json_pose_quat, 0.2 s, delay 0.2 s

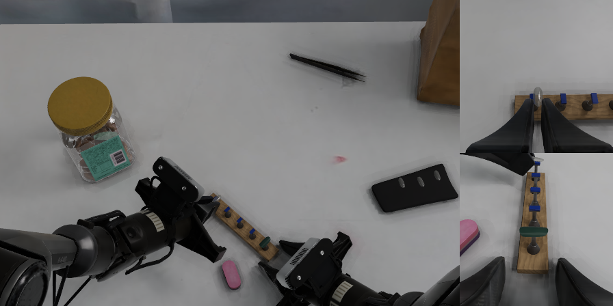R 286 14 11, 56 66 -50, 76 -65 -1, 38. L 355 118 38, 56 -49 -66, -66 -75 0, 6. Camera -15 21 881, 48 7 -87, 5 -100 -5
{"right": {"position": [0.286, 0.014, 0.011], "rotation": [0.214, -0.787, -0.361, -0.453], "gripper": 0.038}, "left": {"position": [0.355, 0.118, 0.038], "rotation": [0.145, 0.853, -0.321, 0.385], "gripper": 0.006}}

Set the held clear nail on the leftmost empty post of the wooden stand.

{"right": {"position": [0.288, 0.014, 0.014], "rotation": [0.217, -0.783, -0.357, -0.460], "gripper": 0.039}, "left": {"position": [0.356, 0.118, 0.039], "rotation": [0.146, 0.852, -0.318, 0.388], "gripper": 0.002}}
